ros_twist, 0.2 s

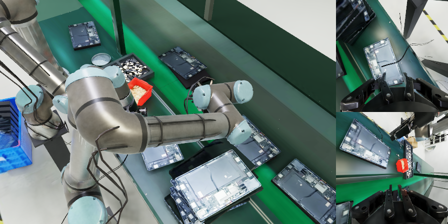R 583 -86 214, -6 70 -71, -6 71 71, 22. L 333 -18 130, 18 -8 -98, -82 54 -20, 57. Camera 34 -684 1096, 36 52 -77, 83 -56 1

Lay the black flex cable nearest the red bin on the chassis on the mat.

right_twist: {linear: {x: 0.002, y: -0.001, z: -0.001}, angular: {x: 0.00, y: 0.00, z: 0.00}}
right_gripper: {position: 0.022}
left_twist: {linear: {x: 0.021, y: 0.043, z: -0.027}, angular: {x: 0.04, y: 0.03, z: -0.04}}
left_gripper: {position: 0.057}
